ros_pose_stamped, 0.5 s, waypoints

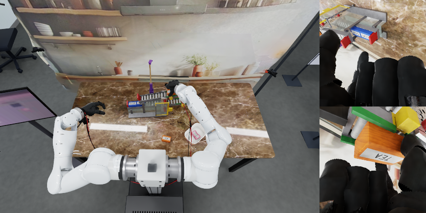R 590 -92 245, -3 46 -89, -100 -7 0, 38, tips 2 -116 210, 10 -171 196, -24 -127 100, -12 -128 91, 9 -120 81. L 398 356 269, 2 -89 -46, 88 23 -41, 45, tips -34 116 205, -20 167 199, -28 125 101, -16 123 93, 2 118 87. Camera -164 -33 1264, 53 1 -85, 3 -100 0
right_pose: {position: {x: 0.5904, y: -0.0916, z: 0.2454}, orientation: {x: -0.712, y: 0.661, z: 0.173, w: 0.164}}
right_gripper: {position: 0.0383}
right_thumb: {thumb_x: 0.0018, thumb_y: -0.1160, thumb_z: 0.2104}
right_index: {index_x: 0.0104, index_y: -0.1705, index_z: 0.1963}
right_middle: {middle_x: -0.0242, middle_y: -0.1269, middle_z: 0.0998}
right_ring: {ring_x: -0.0125, ring_y: -0.1285, ring_z: 0.0913}
right_little: {little_x: 0.0087, little_y: -0.1200, little_z: 0.0815}
left_pose: {position: {x: 0.3983, y: 0.3563, z: 0.2692}, orientation: {x: 0.434, y: 0.737, z: -0.441, w: 0.273}}
left_gripper: {position: 0.0447}
left_thumb: {thumb_x: -0.0342, thumb_y: 0.1159, thumb_z: 0.2053}
left_index: {index_x: -0.0201, index_y: 0.1673, index_z: 0.1994}
left_middle: {middle_x: -0.0284, middle_y: 0.1254, middle_z: 0.1006}
left_ring: {ring_x: -0.0162, ring_y: 0.1225, ring_z: 0.0929}
left_little: {little_x: 0.0024, little_y: 0.1176, little_z: 0.0867}

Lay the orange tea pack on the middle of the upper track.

right_pose: {position: {x: 0.5905, y: -0.0918, z: 0.2446}, orientation: {x: -0.711, y: 0.660, z: 0.175, w: 0.166}}
right_gripper: {position: 0.0559}
right_thumb: {thumb_x: -0.0077, thumb_y: -0.1070, thumb_z: 0.2131}
right_index: {index_x: 0.0051, index_y: -0.1783, index_z: 0.1998}
left_pose: {position: {x: 0.3982, y: 0.3562, z: 0.2692}, orientation: {x: 0.434, y: 0.737, z: -0.441, w: 0.273}}
left_gripper: {position: 0.0475}
left_thumb: {thumb_x: -0.0337, thumb_y: 0.1162, thumb_z: 0.2053}
left_index: {index_x: -0.0199, index_y: 0.1669, index_z: 0.1993}
left_ring: {ring_x: -0.0163, ring_y: 0.1226, ring_z: 0.0928}
left_little: {little_x: 0.0023, little_y: 0.1177, little_z: 0.0865}
